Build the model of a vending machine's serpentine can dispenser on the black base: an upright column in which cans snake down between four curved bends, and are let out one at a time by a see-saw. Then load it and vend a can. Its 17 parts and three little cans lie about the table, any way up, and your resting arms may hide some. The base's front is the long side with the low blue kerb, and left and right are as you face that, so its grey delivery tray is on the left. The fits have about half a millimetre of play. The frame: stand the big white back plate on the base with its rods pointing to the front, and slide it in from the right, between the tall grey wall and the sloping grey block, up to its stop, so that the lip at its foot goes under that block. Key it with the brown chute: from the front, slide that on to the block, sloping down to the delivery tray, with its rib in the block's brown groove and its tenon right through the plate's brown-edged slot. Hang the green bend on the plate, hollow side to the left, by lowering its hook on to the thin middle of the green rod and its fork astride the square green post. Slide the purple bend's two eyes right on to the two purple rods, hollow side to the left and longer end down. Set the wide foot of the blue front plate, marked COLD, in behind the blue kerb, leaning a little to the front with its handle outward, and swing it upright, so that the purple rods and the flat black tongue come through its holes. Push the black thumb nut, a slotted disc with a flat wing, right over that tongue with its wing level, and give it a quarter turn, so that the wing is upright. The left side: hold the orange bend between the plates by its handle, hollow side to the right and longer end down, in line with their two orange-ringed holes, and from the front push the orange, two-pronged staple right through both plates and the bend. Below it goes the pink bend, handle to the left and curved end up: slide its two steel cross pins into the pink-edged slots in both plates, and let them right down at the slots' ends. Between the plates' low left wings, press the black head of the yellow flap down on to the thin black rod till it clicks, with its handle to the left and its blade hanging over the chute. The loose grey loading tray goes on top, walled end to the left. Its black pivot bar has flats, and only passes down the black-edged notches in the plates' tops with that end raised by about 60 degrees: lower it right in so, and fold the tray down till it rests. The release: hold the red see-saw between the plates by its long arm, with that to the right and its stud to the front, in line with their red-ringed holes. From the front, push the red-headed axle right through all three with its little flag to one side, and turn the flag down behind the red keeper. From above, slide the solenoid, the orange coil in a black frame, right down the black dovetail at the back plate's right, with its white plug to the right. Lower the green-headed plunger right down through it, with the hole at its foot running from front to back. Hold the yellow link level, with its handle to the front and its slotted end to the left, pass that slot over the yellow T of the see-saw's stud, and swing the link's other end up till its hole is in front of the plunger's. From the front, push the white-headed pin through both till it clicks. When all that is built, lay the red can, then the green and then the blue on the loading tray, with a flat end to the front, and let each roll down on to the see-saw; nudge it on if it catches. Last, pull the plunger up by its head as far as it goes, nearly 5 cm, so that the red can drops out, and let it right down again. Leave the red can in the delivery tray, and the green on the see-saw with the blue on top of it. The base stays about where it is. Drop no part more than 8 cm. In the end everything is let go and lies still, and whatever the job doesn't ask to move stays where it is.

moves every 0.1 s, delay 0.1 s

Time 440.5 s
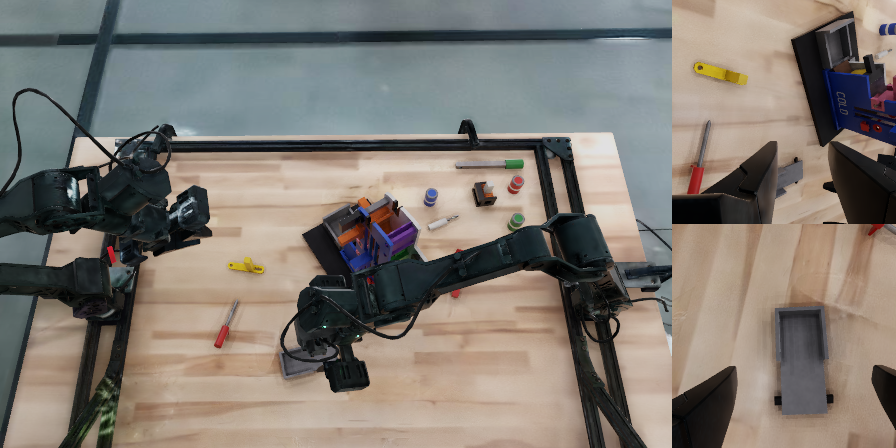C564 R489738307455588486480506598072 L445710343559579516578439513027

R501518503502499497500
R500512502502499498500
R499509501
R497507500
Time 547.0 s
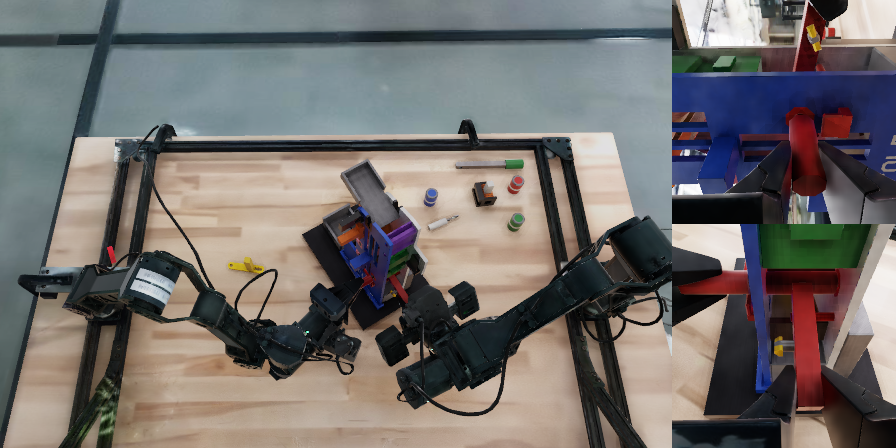C564 R529739328458557570586501552012 L509733336571502571498600499014

L504500503
L504500502
L504500503
L500500500
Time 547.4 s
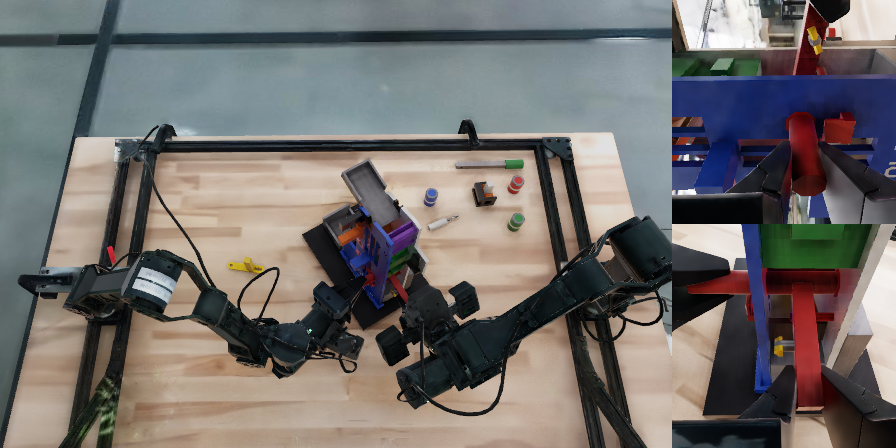C564 R529739328458557570586500551012 L511733337570502571497600499014

R500500500 L500500500
hold
hold
hold
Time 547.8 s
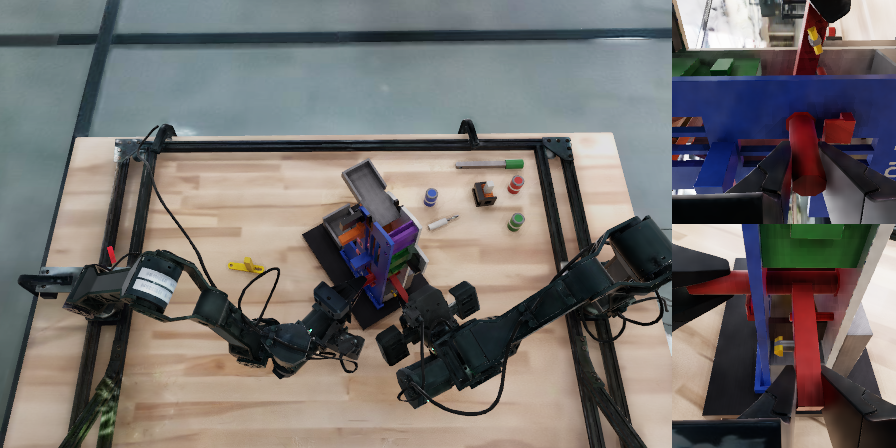C564 R529739328458557570586500551012 L511733337570502571498600499014

hold
L501500501494501496490
L501500501487501492490
L501501501484500490490
L501501501484500491490
L501500501484500491490
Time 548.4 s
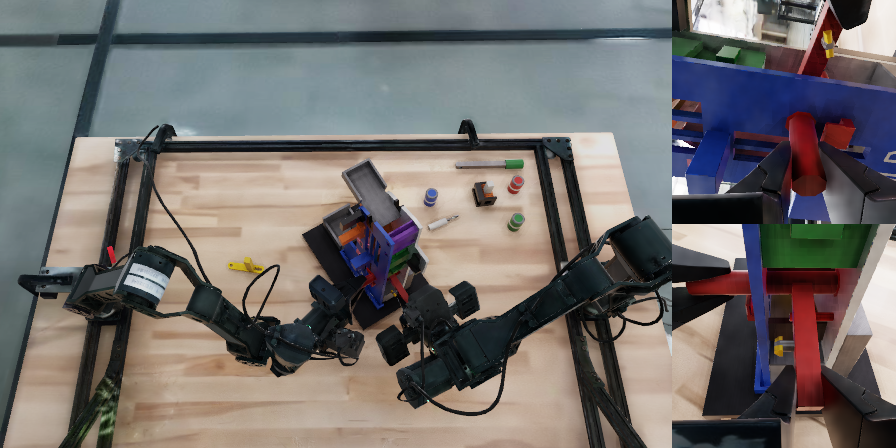C564 R529739328458557570586500551012 L511734337571507570508598483014

L500500501484501490490
L501501501484501490490
L501501501484501490490
L501501501484500491490
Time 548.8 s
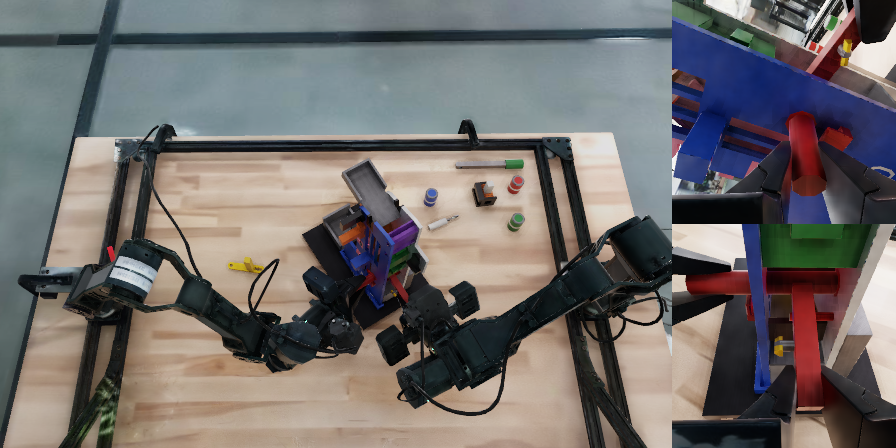C564 R529739328458557570586500551012 L511735337573512568520590462014

L501500500483500491490
L500500501484500491490
L501501500484501490490
L501501500484501490490
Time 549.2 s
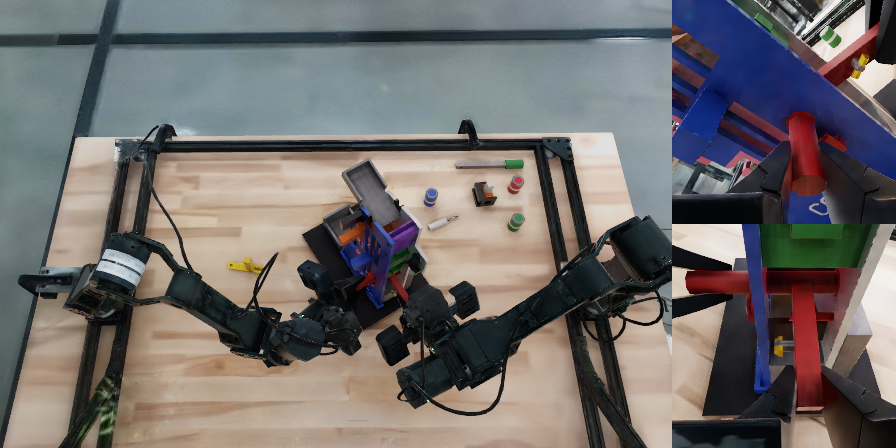C564 R529739328458557570586500551012 L511735336574518564531576443014

L500500501484500491490
L501500500484500490490
L501501501484501491490
L500500500484501491490
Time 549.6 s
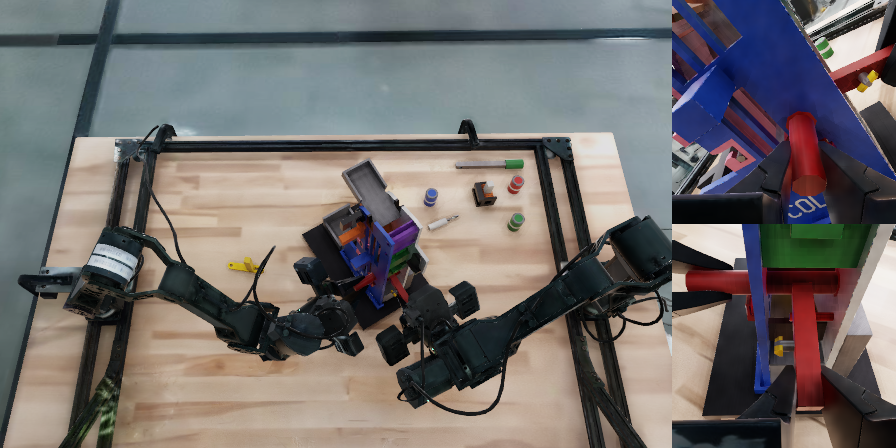C564 R529739328458557570586500551012 L511736336577521560540557428014

L500500501484500490490
L501500501484500490490
L501500500484501490490
L501500500484501491490
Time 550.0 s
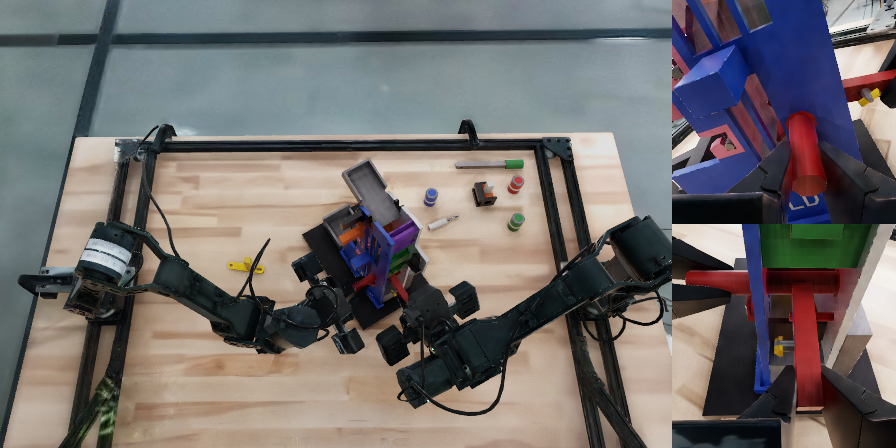C564 R529739328458557570586501551012 L511736335581523554546533418014

L501500500484500491490
L501500500484500490490
L500500500484501490490
L500500501490500494490
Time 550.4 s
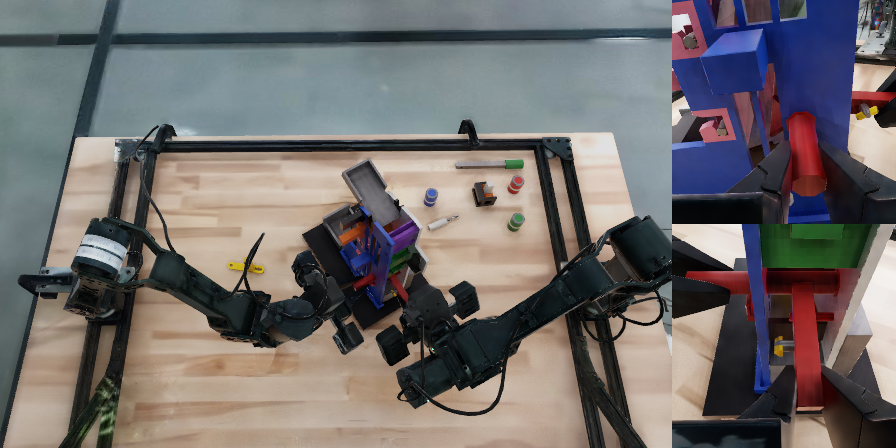C564 R529739328458557570586501551012 L512736335584524549549508413014

L500500501496500498490
hold
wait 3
R500500500500500500517 L500500501501500501517
R500500500500500500517 L500500501501500501517
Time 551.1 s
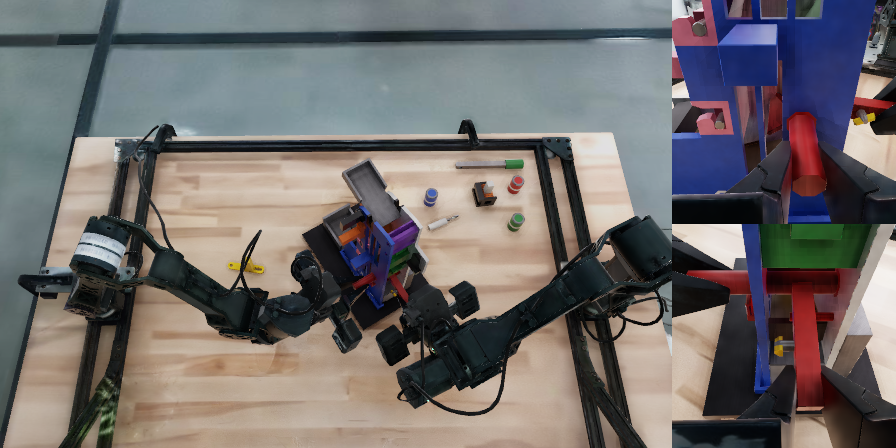C564 R529739328458557570586501551012 L512736335585524547548500412014

R500500500500500500514 L500500501500500500515
hold
hold
hold
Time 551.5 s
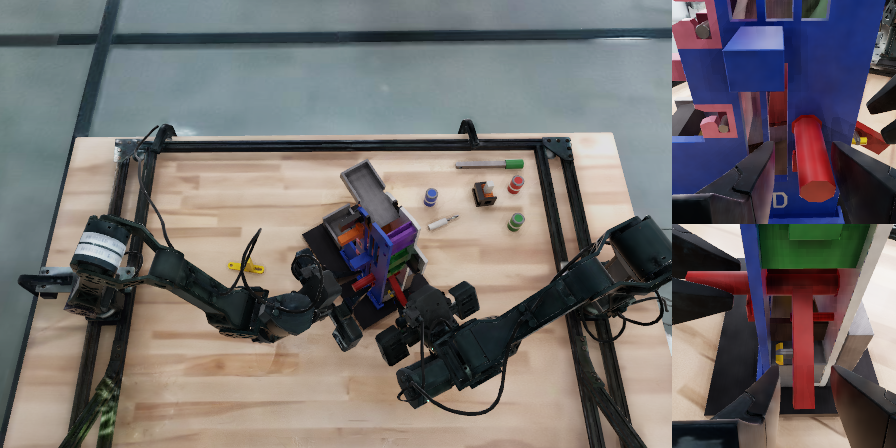C564 R529739328457558570586501551027 L512736335585524547549500413030

hold
R503497495 L495499496
R505494491 L490497494
R506493490 L489497494
R507493492501500498500 L489496494
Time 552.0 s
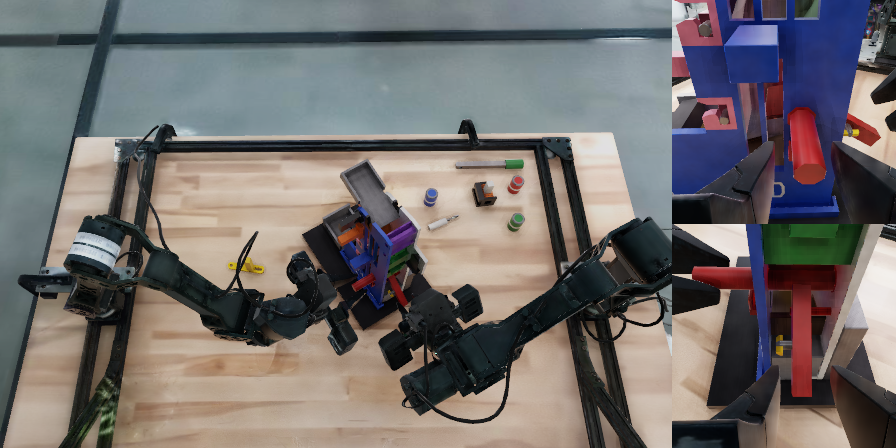C564 R530738326458558570585500552027 L510736333585524547548501412030

R506493492501499497500 L489494493500501501500
R506493492501498497500 L489494492
R508494492501498497500 L489493492500501502500
R506495494 L491495495
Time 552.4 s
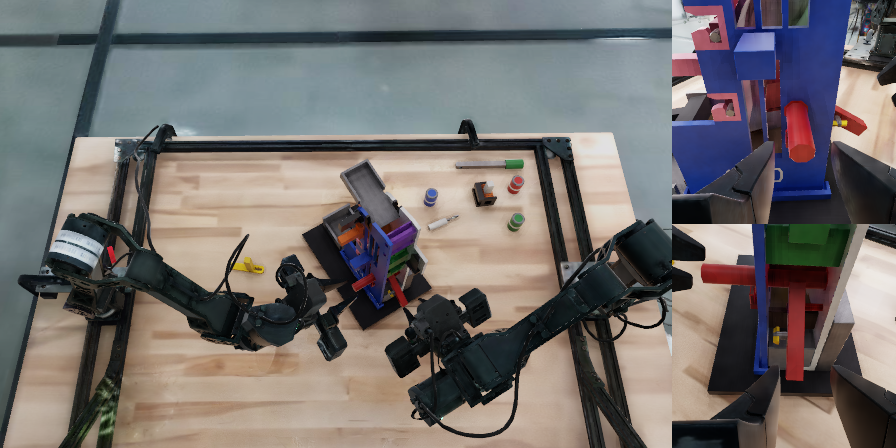C564 R533735322458558570585496553027 L505734330585525546547501412030

R504498499501498496510 L494492495499503503500
R504500503502497492510 L496489494499506505500
R504501503503496491506 L496487494499507507500
R504501503502495492500 L497487494499507507500
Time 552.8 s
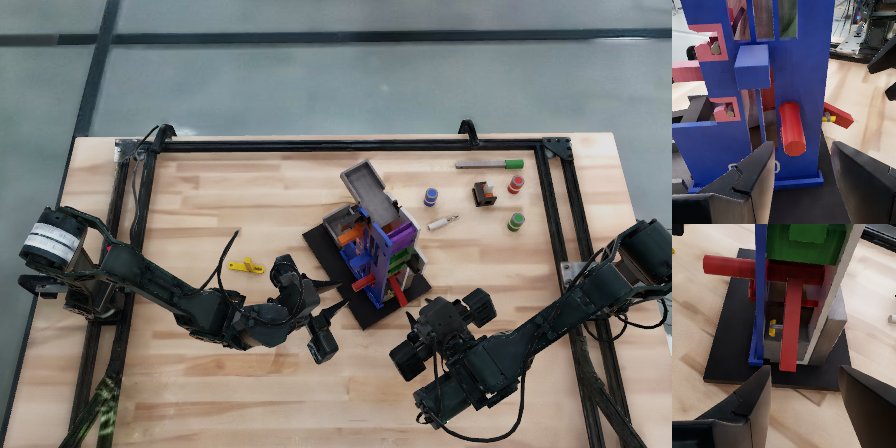C564 R535734322460560570582490556036 L503730328586531541542503409030

R504502504502495492500 L495488495499506507500
R503503505502496492500 L492488495499506506500
R503502504502496492500 L491488496498506506500
R504501504502496492500 L491489496498506506500
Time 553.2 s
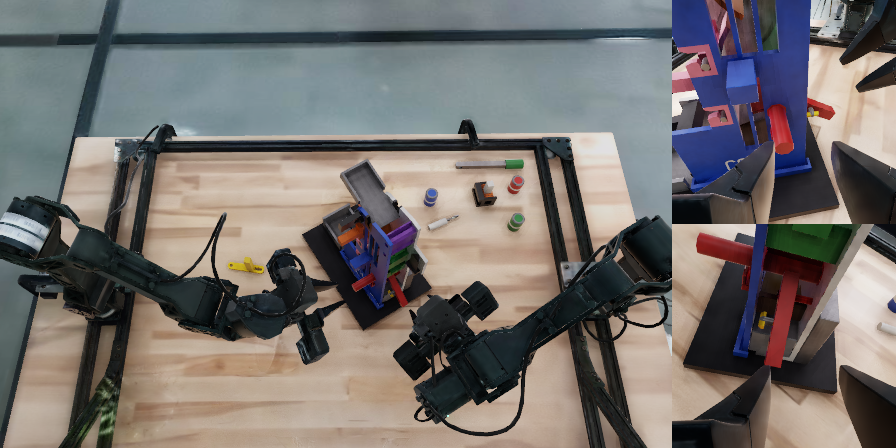C564 R536734324463562569577479560036 L500726325586540533534504406030

R503502503502497494500 L494491497499505504500
R502502503502497495500 L492493498499504504500
R503502503502497495500 L490492498498504505500
R503501503502496494500 L488491497498505505500
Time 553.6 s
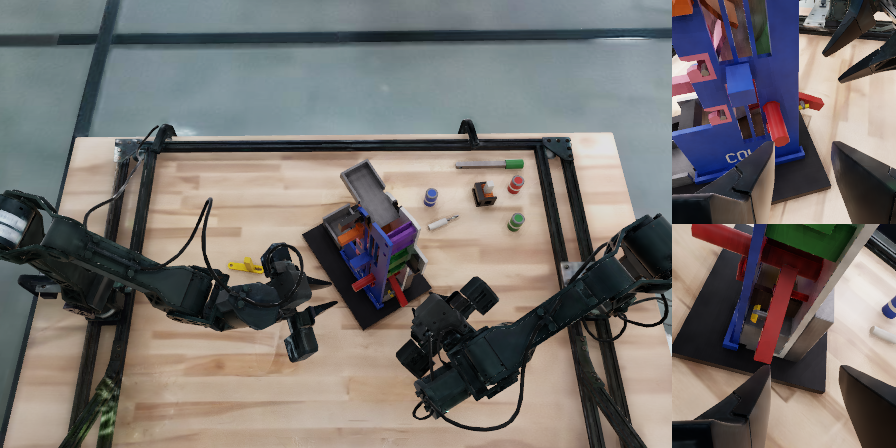C564 R537735325465563569572471563036 L497723324585546526527505404030

R504502503501497494500 L488492497498505505500
R503502504501497493500 L488491497499504505500
R503502503501497495500 L491493498499503504500
R502501502501497496500 L490494498498503503500
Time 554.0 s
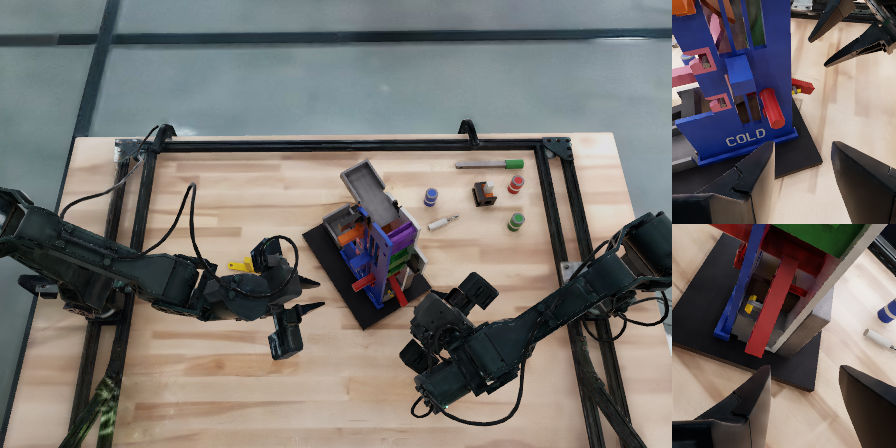C564 R539735326467565568566464566036 L492720322582553520521504402030

R503501502501497495500 L488494498498504503500
R503501502501497495500 L486494498498504504500
R503501503501497495500 L486494499498503504500
R502501503501497495500 L487494498498503504500
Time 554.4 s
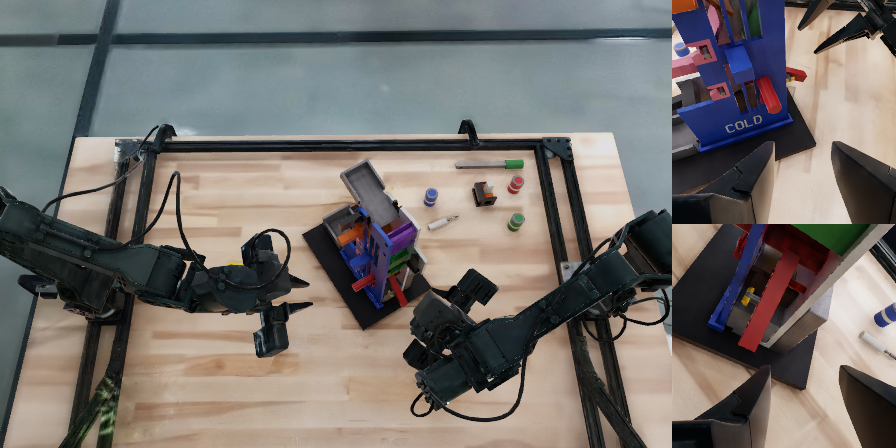C564 R539735327468566568561459568036 L487718321580558514516502401030

R503502503501497494500 L487494498498503504500
R502502502501497495500 L488494498499503503500
R502501501501497496500 L488495499499503503500
R503501502501498496500 L487495499498503503500
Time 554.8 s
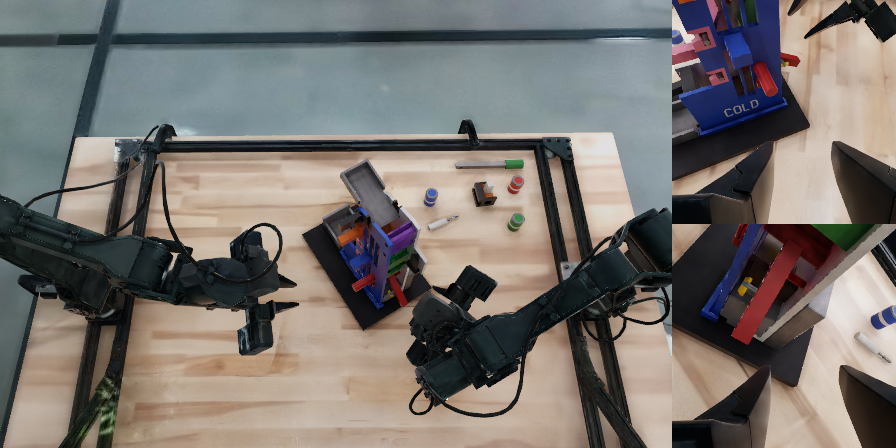C564 R540736328470568567555455570036 L482716321578562510512500401030

R503501502501498496500 L486496499498503503500
R503501503501497496500 L485496499498503503500
R503502502501497495500 L485496499498503503500
R502501502501497495500 L485495499498503504500
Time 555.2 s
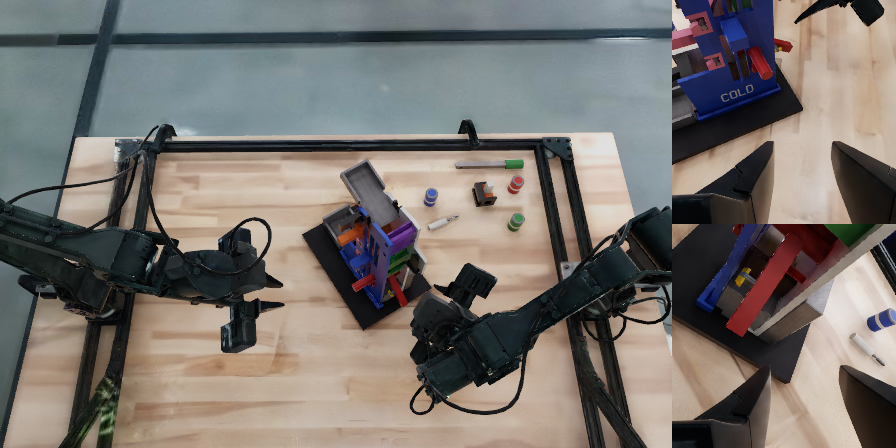C564 R541736329471568567550451571036 L476715320575566505508498400030

R502501502501497495500 L486495498498503504500
R502501502500498497500 L490496499499502502500
R502501502500498497500 L490497499499501502500
R502501501501497496500 L488497499499502502500
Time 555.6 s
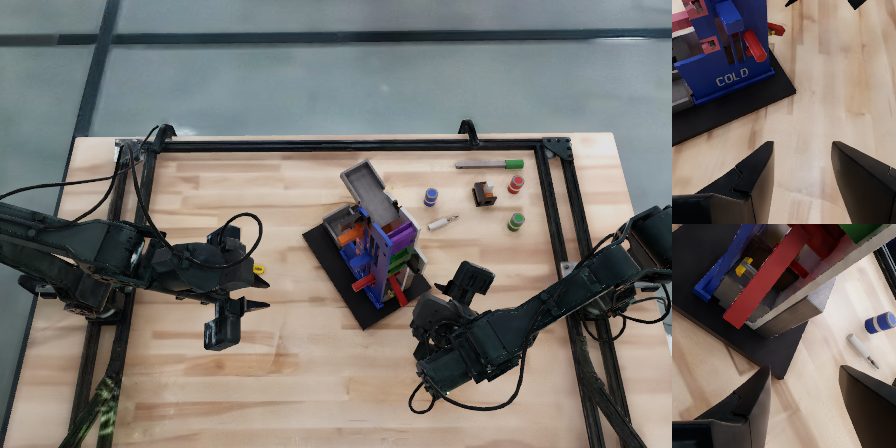C564 R542736330473569567544448573036 L471713319572569501505496400030

R503501502501497496500 L486497499498502503500
R503501502501497495500 L485497499498503503500
R503502502501497495500 L485497499498502503500
R502501502500497496500 L485497499498502503500
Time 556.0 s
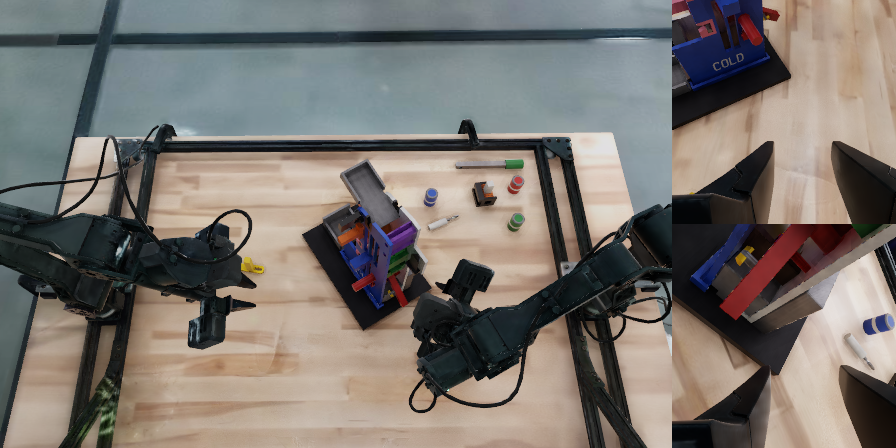C564 R543736330474570566538444574036 L465712318569572497502494400030

R502501502500497496500 L486497498498502503500
R502501502500498497500 L490497500
R503502502501497496500 L490498499499502502500
R503502502501497495500 L487498499499502502500
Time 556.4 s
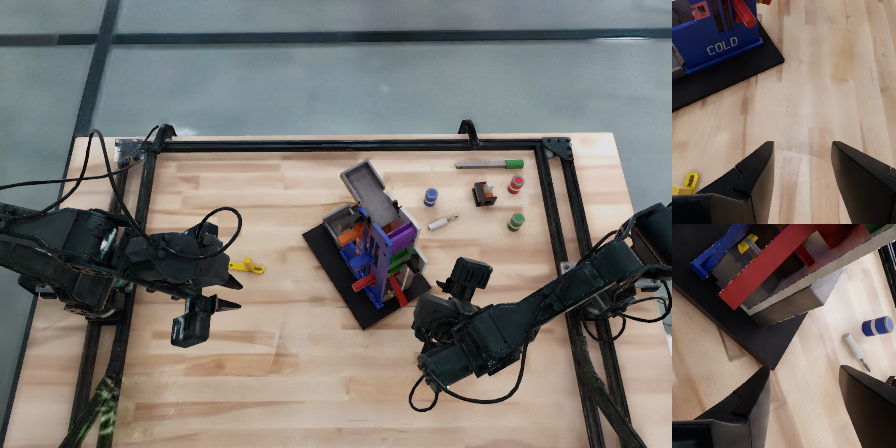C564 R543736331475571566532442575036 L460711318566575494500492400030

R503501502501496495500 L485497500498502502500
R503501502501496495500 L485498499498502503500
R503502502501496494500 L485498499498502503500
R503502502500497494500 L485498499498502503500
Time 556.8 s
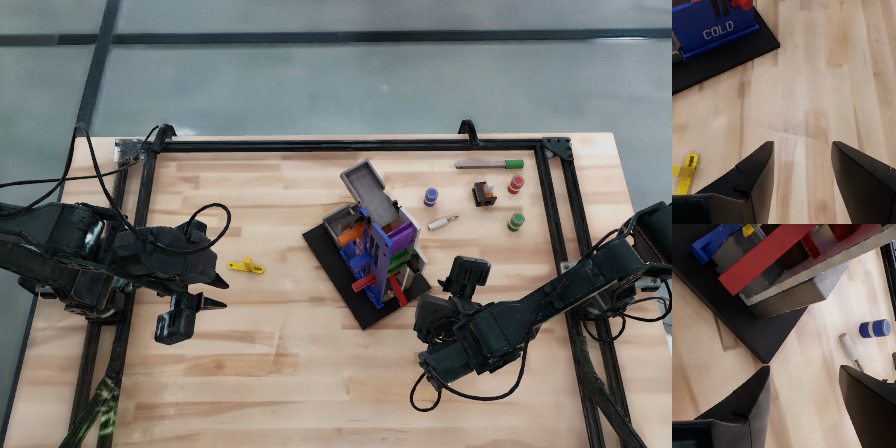C564 R544737332477572565524439576036 L454711317563577490498489401030

R502501501500498497500 L491498500
R503501502501496495500 L491498499499501501500
R504502503501494493500 L488498499499501502500
R505502504501493491500 L485498499498502502500
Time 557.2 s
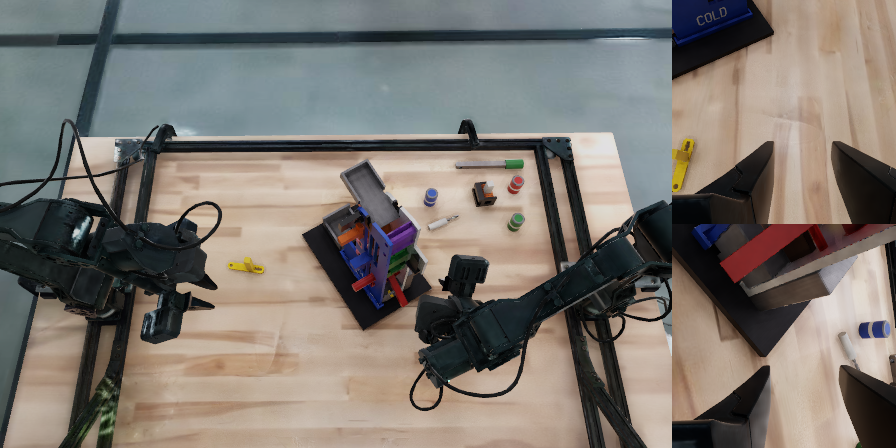C564 R545737333479573565516438576036 L449710317561579488496487401030

R505502503500495493500 L488499499498502502500
R506503504500492490500 L494499500
R508504504501489487500 L498499500
R509504505501487485500
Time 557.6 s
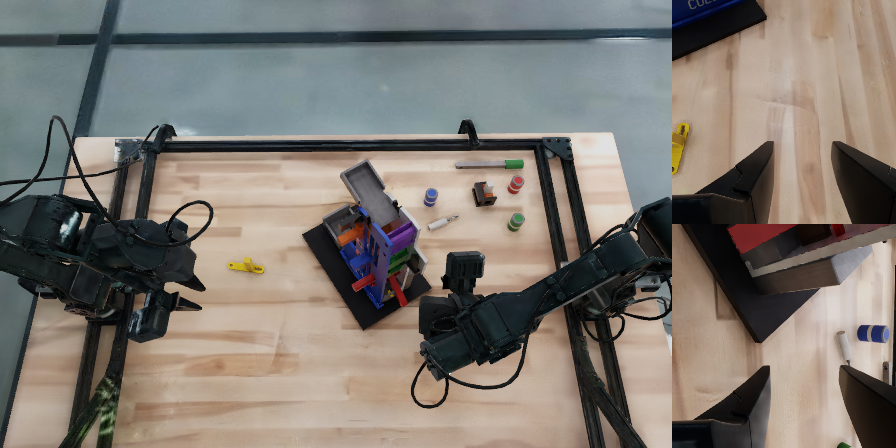C564 R547738334482576563500436577036 L445710316558580485495485401030

R509504505500488487500
R507503504500492491500
R505503503500493491500
R505503502500493491500
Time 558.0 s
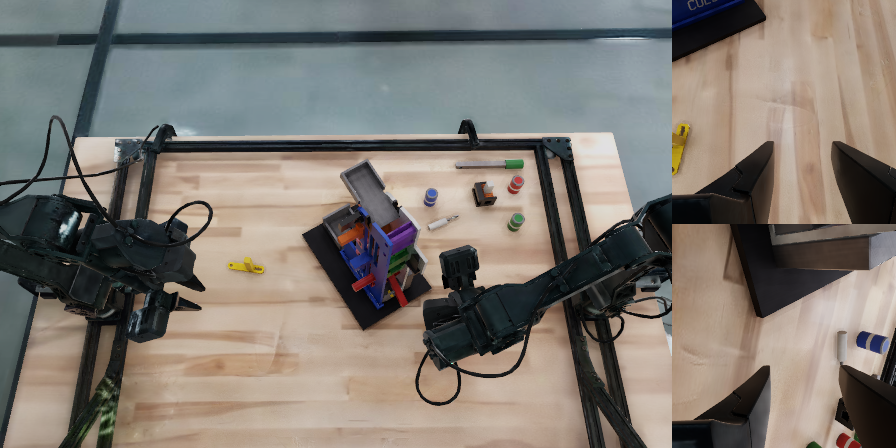C564 R550739336485578561479438575036 L445710316558580484494485401030

R506502503500491491500
R506502502500492492500
R506502502500493492500
R505502502500493493500
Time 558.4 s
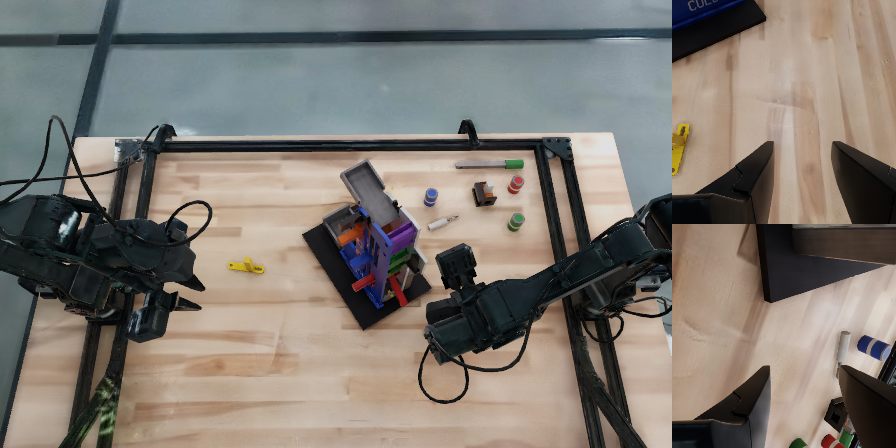C564 R551740337488580559464441572036 L445710316558580484494485401030

R505502502500493493500
R503502501500496496500
R503502502500496496500
R505502502499495494500
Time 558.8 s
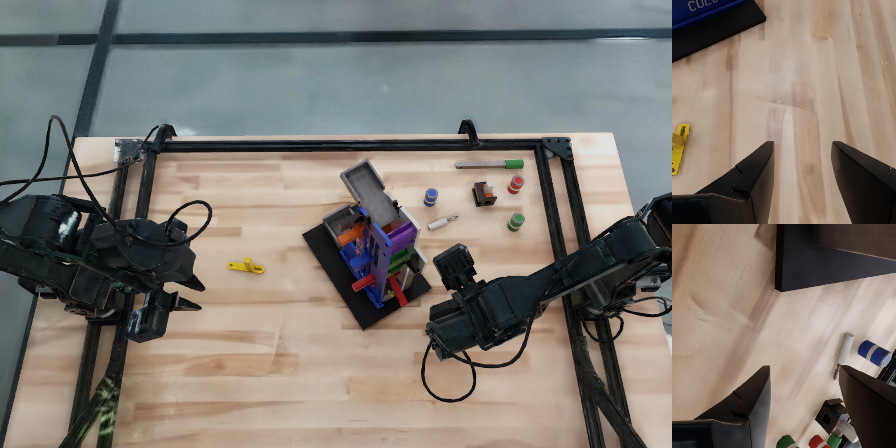C564 R552740338490581558453445569036 L445710316558580484494485401030

R505502502499493493500
R505502501499493493500
R503501501500496496500
R503501501500495495500
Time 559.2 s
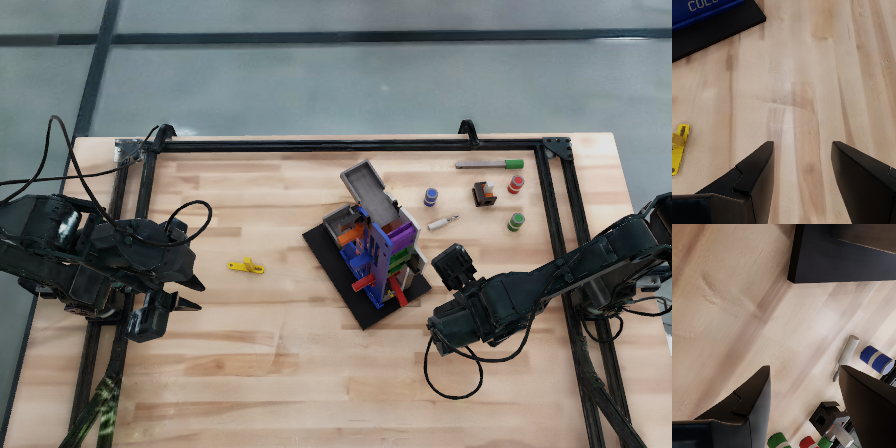C564 R554741338492582556443450565036 L445710316558580484494485401030

R504502501499493494500
R505502501499491492500
R504502501499493494500
R502501501499497497500
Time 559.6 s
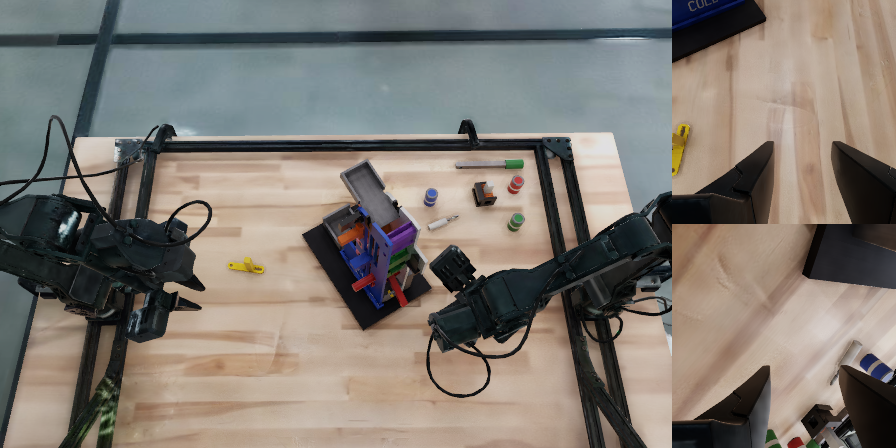C564 R555742339493584554433456560036 L445710316558580484494485401030

hold
hold
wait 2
R503501500499494495500
R505502499498488491500
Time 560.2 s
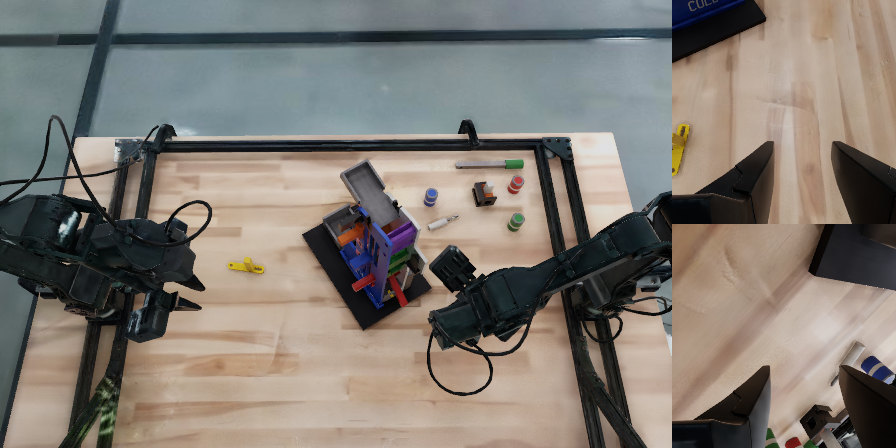C564 R555742339494584554431458559036 L445710316558580484494485401030

R506503499498484488500
R505502499497484488500
R505502499497484489500
R505502498496484490500
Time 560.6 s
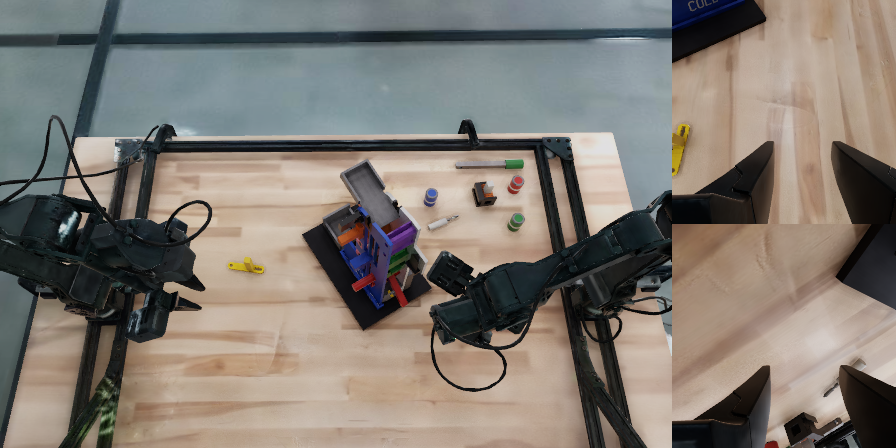C564 R556743338496587549415471544036 L445710316558580484494485401030

R504502498497484490500
R503501498496484490500
R503501497496483490500
R504501497496483490500
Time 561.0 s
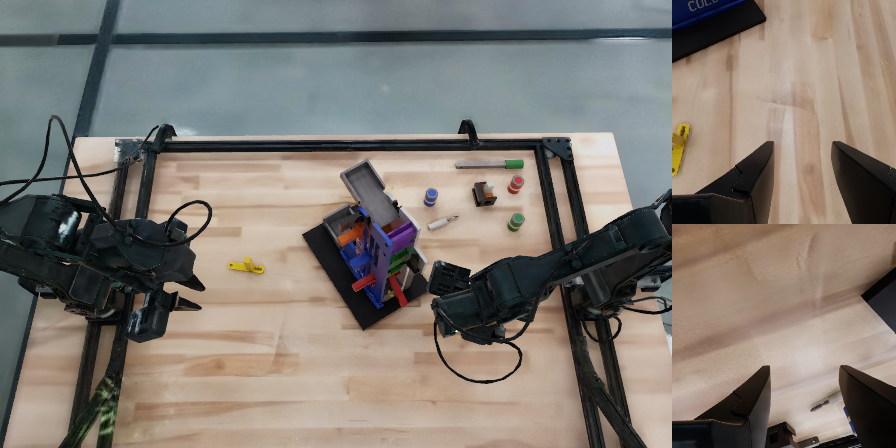C564 R557744337498590544404486525036 L445710316558580484494485401030

R503501497496483491500
R503501498496483492500
R503501497496482492500
R504501497496482492500
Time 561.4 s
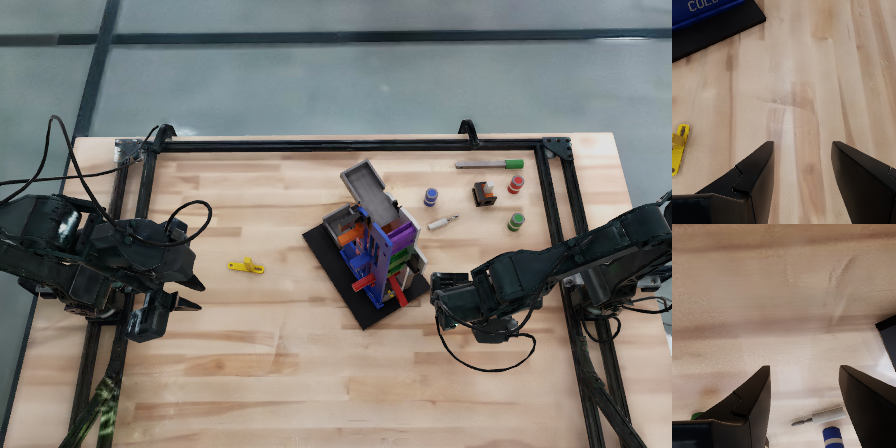C564 R558745335500592538400499501036 L445710316558580484494485401030

R504501497495482493500
R503501497495483493500
R503500496495483493500
R503500496495482494500
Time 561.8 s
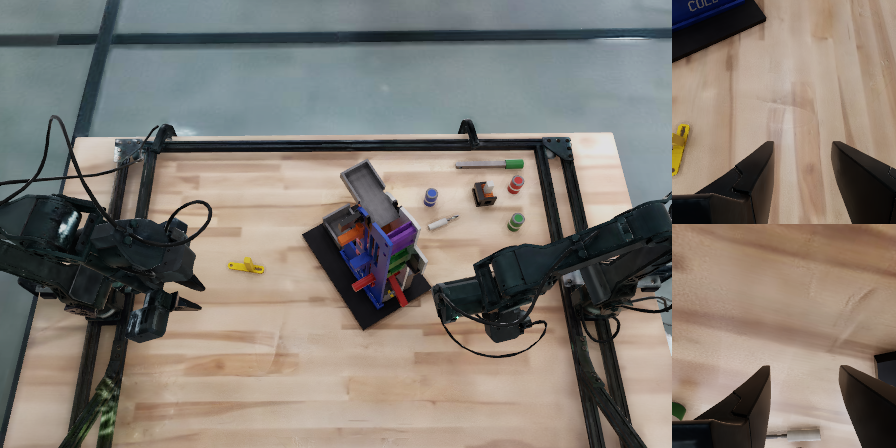C564 R559745333500595532403508477036 L445710316558580484494485401030

R503500496495481494500
R503500496495481494500
R502499496495482495500
R502499496495482496500
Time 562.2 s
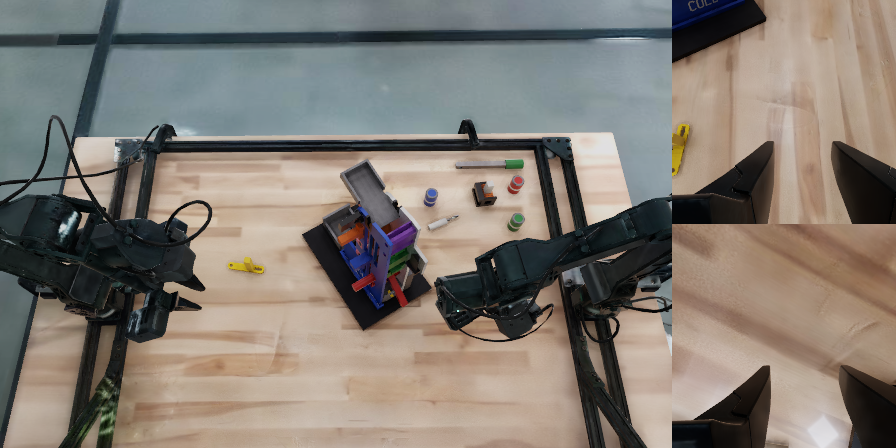C564 R560745331501597525413513452036 L445710316558580484494485401030

R502499496496482496500
R501499496495481496500
R501499496495481497500
R500498495495481498500
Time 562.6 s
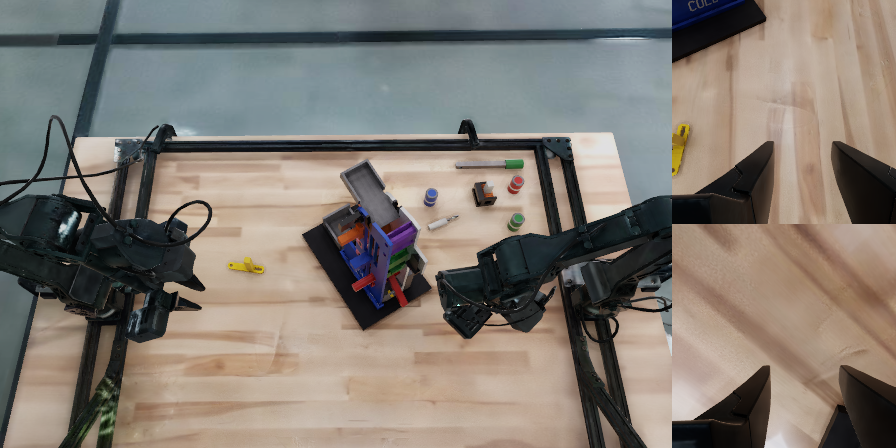C564 R560745329501598518429513431036 L445710316558580484494485401030

R501499495495481497500
R501498495495481497500
R501498495494481498500
R501498495495482499500
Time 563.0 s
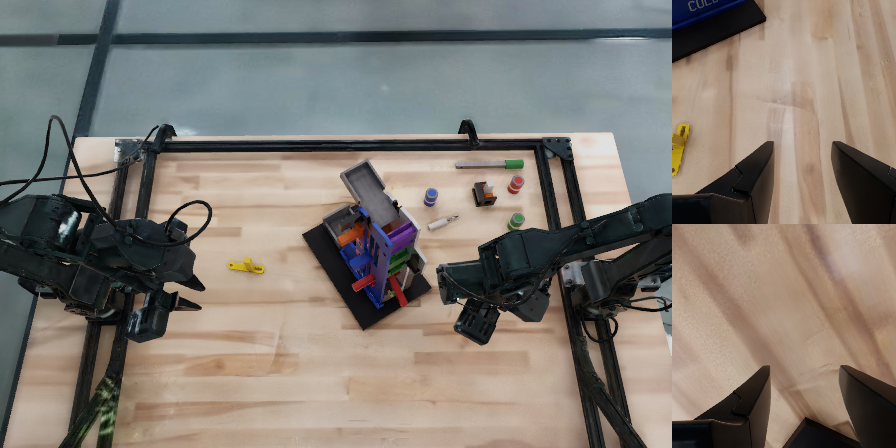C564 R561744326500599511450510414036 L445710316558580484494485401030

R500497496495482500500
R500497495495482500500
R500498497497489500500
R499501498499495500500
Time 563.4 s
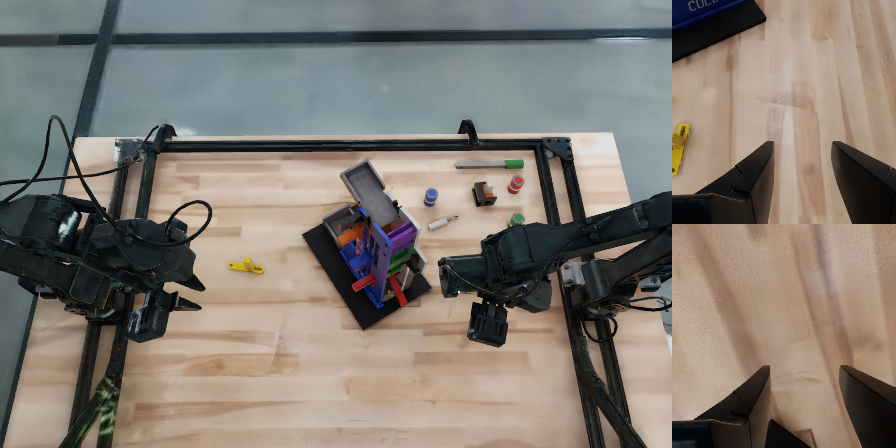C564 R561743324499600504473503404036 L445710316558580484494485401030

R499504500499498500500
R500506500
R501506500499498500500
R501505499
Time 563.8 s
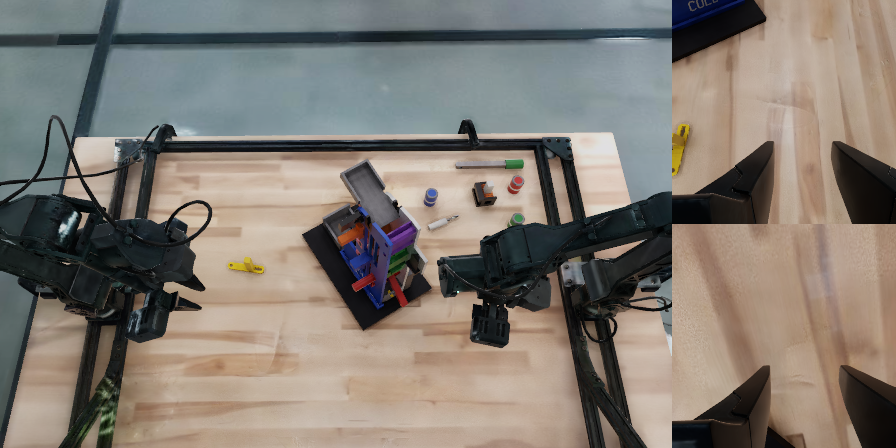C564 R561745323499600502476502403036 L445710316558580484494485401030

R500505499500498500500
R500505500500497500500
R501505500
R501503500
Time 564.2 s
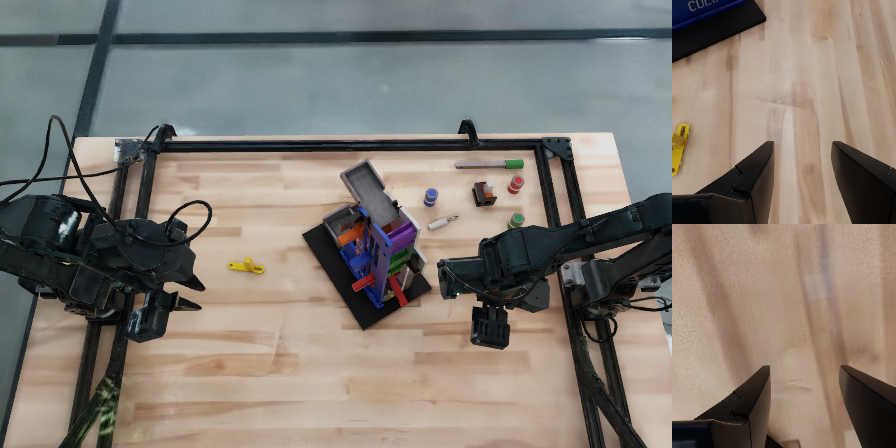C564 R561746323499600502479502402036 L445710316558580484494485401030

hold
hold
hold
R499500505501503500500
R498499509501505501500
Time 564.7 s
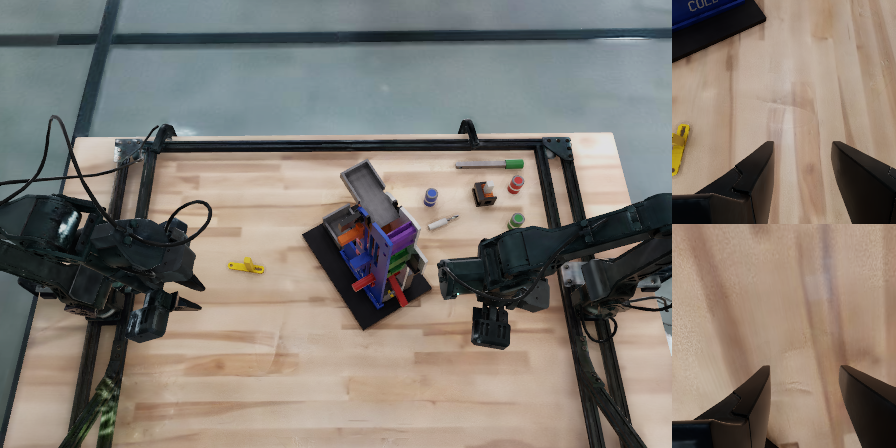C564 R562747323499600502479502402036 L445710316558580484494485401030

R497499509501506502500
R497499507501505502500
R498500506502504501500
R498500506501503501500
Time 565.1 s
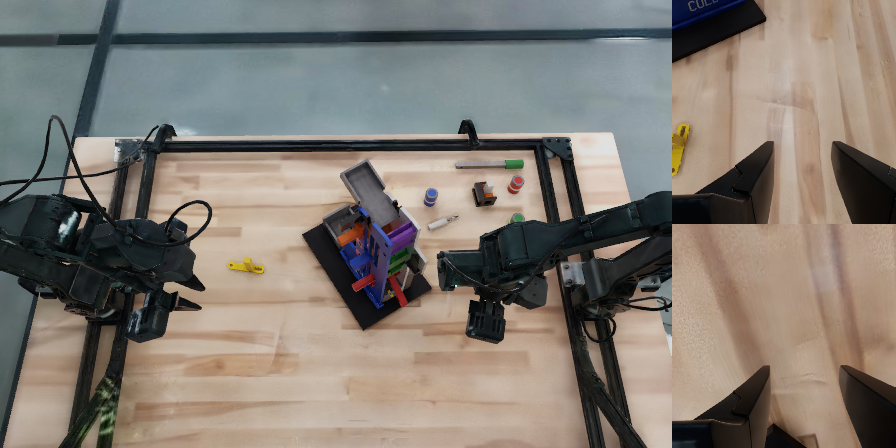C564 R560747326497600503473502404036 L445710316558580484494485401030

R498500506501503501500
R498499506501503501500
R499499504501503501500
R499499503
